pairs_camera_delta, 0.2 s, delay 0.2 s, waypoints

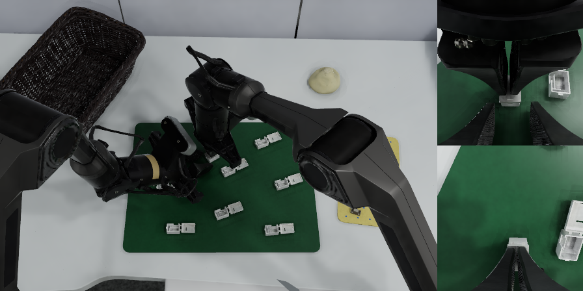R -11 8 963, 0 49 87, 55 73 -41, 3. L -33 32 966, 67 -8 74, 55 72 -42, 29. Camera 866, -1 -50 -86

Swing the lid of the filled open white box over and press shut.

R: position x=+2 y=+4 z=+5 rotation rx=-0.8 ry=+0.3 rz=-0.6 grip=-2 | L: position x=-1 y=-7 z=-7 rotation rx=+0.7 ry=+1.2 rz=-0.7 grip=+1
